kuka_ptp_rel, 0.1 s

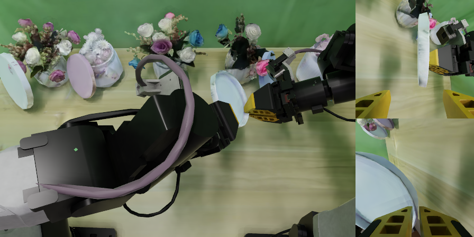R joints -12 98 62 -73 -57 -21, 259 -139 132, -1 86 -50, -2 -50 -86, 5. L joints -65 63 45 -20 -20 -72, 192 -47 199, 63 -52 -57, 2 -73 69, 54. Camera -5 -4 575, 47 3 -88, 3 -100 -1

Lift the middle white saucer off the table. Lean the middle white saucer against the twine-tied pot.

R: PTP_REL {A1 -0.05, A2 -0.05, A3 -0.04, A4 -0.13, A5 -0.11, A6 0.02}
R: GRIP(0.0)
L: PTP_REL {A1 -0.01, A2 -0.01, A3 0.00, A4 -0.10, A5 0.04, A6 -0.05}
L: GRIP(54.4)
